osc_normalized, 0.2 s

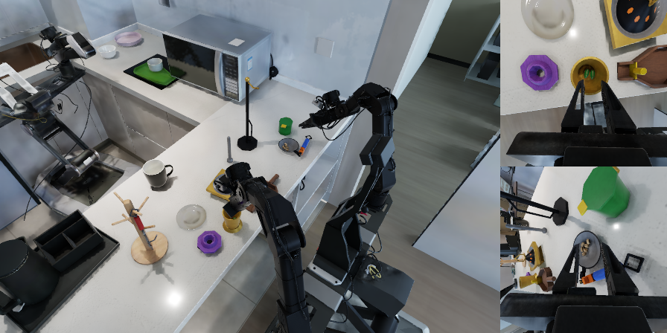R 418 -425 96, 74 33 -58, -23 -68 -69, 30. L 370 145 126, 47 -11 -88, -13 -99 6, 25. Camera -49 611 996, 41 -55 -73, -80 -60 1

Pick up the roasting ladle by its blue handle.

[-0.074, 0.005, -0.022, 0.138, 0.117, -0.111, 0.39, 0.000, 0.000, 0.000, 0.000, 0.000, 0.000, 0.48]
